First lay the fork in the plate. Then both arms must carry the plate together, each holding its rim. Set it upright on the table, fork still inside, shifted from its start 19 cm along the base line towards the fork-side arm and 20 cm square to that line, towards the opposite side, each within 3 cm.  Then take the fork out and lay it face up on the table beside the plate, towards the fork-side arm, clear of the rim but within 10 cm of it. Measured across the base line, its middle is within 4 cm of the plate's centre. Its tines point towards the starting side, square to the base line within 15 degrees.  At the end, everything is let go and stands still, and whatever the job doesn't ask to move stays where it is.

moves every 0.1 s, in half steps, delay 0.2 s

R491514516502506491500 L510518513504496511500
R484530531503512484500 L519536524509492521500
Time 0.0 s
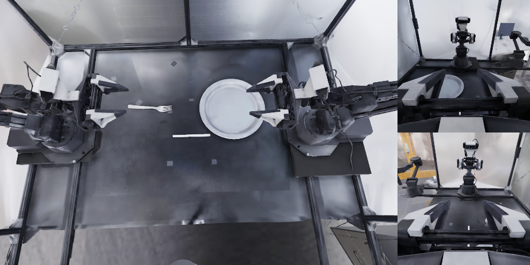C571 R531633319400497496496499600059 L452632317600495505504497400059

R478544550502518476500 L527552539511488530500
R478548563502524470500 L529554543514486533500
R483532551503518479500 L521536534510490525500
R485532548500518479500 L520536532509492523494
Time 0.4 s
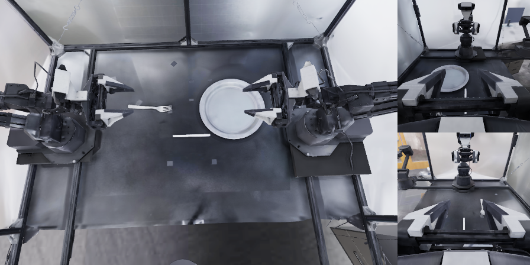C571 R529642326401511504504498600059 L456642323599512511510503401059

R486536554500518476500 L519540537509492526494
R489532553498518477500 L517536533509494523500
R492534556497518476494 L514538536508494525500
R496542557498518472494 L513544537507494529500
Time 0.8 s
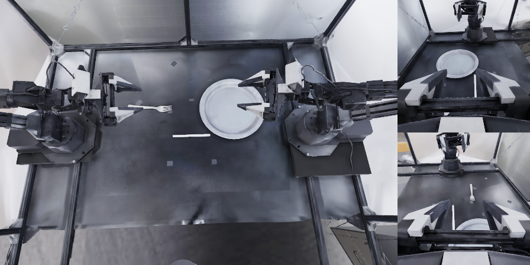C571 R527649333404524513512496599059 L458650327595526515514509401054

R498534551498516477500 L510540535506496526500
R501534554498516477500 L507542535504498527500
R504542556496516473500 L506548536504498529500
R504534551495516478500 L504538532500498524500
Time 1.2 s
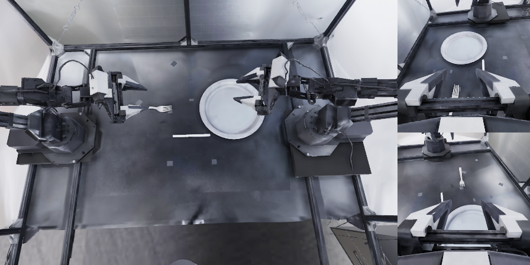C571 R527658341411541521521496598054 L459660333588543520515516402054

R510536550491516477500 L501542533496498526493
R514540551491516474500 L498550533495498530493
R512532547491514479500 L499540528495498525500
R518536547488514477494 L496542526495500525500
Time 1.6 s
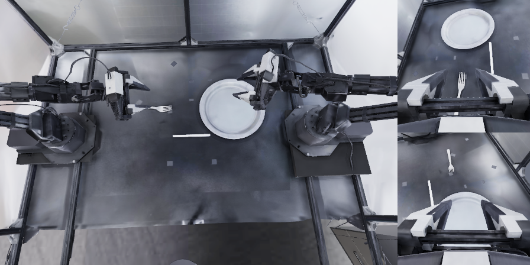C571 R529667349421556526529495596054 L458670338578559521511521403049

R521540547484514476494 L492548530495502527500
R517530541487512481500 L494540526496500523500
R522532539483514480500 L491542523492502525495
R529540540480514477500 L486550522490506531495
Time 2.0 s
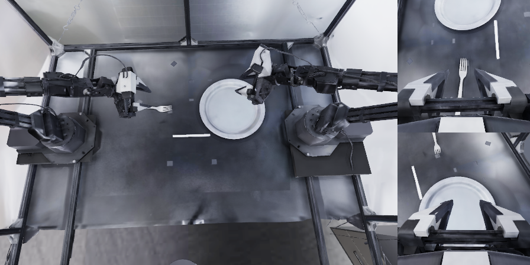C571 R534676356434570527535497594048 L456681343566573519507519402047

R523528535484512481500 L487538521492504522500
R528530535482512482500 L484540518488504524500
R531536532476512479500 L480548517484506528500
R523524528480510486500 L485536514487504521500
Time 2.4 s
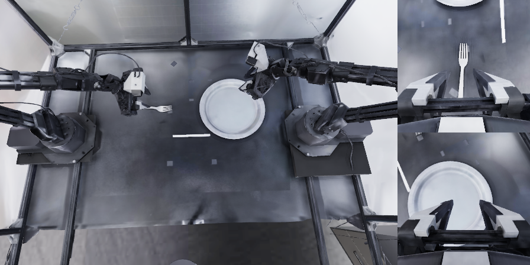C571 R539684362448583522542502591048 L452692346551585512500513401043

R528524526476510488494 L487528512487506515495
R533528523470510485494 L485534508484508518495
R542534525462514486494 L491522508488504514500
R543532524461514488500 L499504507495502503500
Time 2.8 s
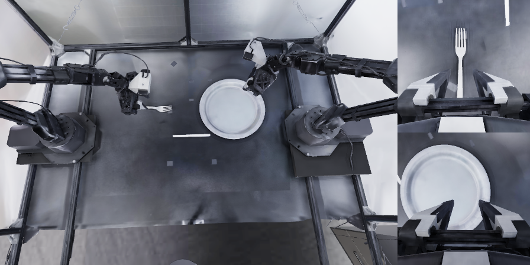C571 R545692365460591510547511587043 L448701347538593501494503400039

R540526521458514493500 L506492505
R537520516459512496500 L506490505
R522506514473510501500 L507490504
R519502511472508505500 L506490505
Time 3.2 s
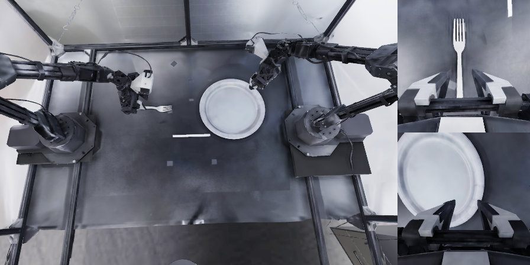C571 R553698367467594492555526580040 L447702348535594498493500400038

R518502510471508507500 L506490505
R518500510474508506500 L506488505
R515496513477510509494 L506490505
R511492512478506510494 L507490504
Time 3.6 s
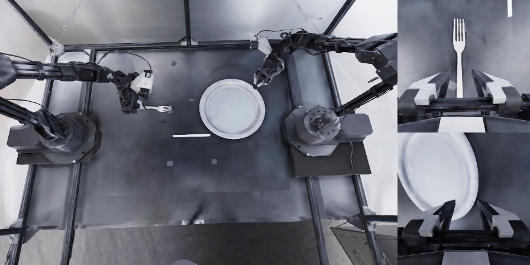C571 R557701368466591476559541570040 L447702348535594498493500400038

R512492510478508510500 L507490504
R511492512484506510500 L506490505
R509490511485506511500 L508488506
R508488512483508514500 L506490505
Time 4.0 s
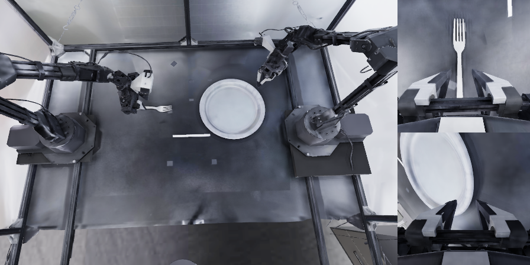C571 R560701369462585464560552561035 L447702348535594498493500400038

R508488512484508513500 L507490504
R505488510492506509500 L507490504
R501490508499502507500 L507490504
R498490506 L507490504
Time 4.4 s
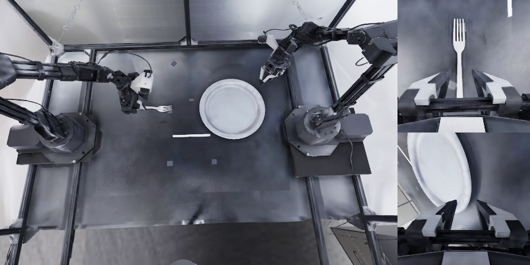C571 R562701370456579457560561552035 L447702348535594498493500400038

R498490506 L508488506
R498490506 L507490504
R496488507 L505492504
R498490506 L505490504
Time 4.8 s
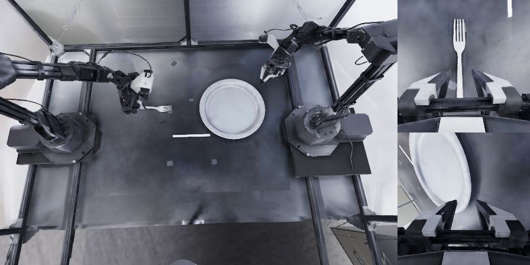C571 R562701370455578457559562551035 L447702348535594498493500400038

R498488506 L505492504
R498490506 L506490505
R498490506 L506490505
R498490506 L506490505
R498490506 L505492504
R498490506 L505490504
R498490506 L505490504
R498490506 L506490505
R499490504 L506492505
R499490504 L505490504
R500492506 L505492504
R499492504 L505490504
R499492504 L505492504
R498492506 L506490505
R499490504 L505492504
R499492504 L506490505
R499492504 L505492504
R499490504 L505492504
R499492504 L502496504
R498492506 L496502505
R499492504 L496504505
R499492504 L490508502
